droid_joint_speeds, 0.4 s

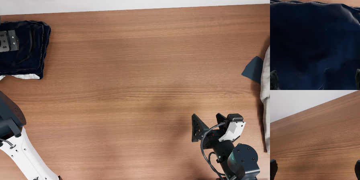R joints 7 1 6 -21 -6 22, 223 -204 153, 94 21 -28, 9 -92 -39, 91. L joints 26 139 129 -49 13 18, 547 484 122, 55 3 -83, 8 -100 2, 91. Camera 34 23 910, 36 -1 -93, -5 -100 -1

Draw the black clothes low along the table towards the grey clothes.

[0.00, 0.00, 0.00, 0.00, 0.00, 0.00, 0.00, 0.00, 0.00, -0.04, 0.04, 0.00, 0.00, 0.00]
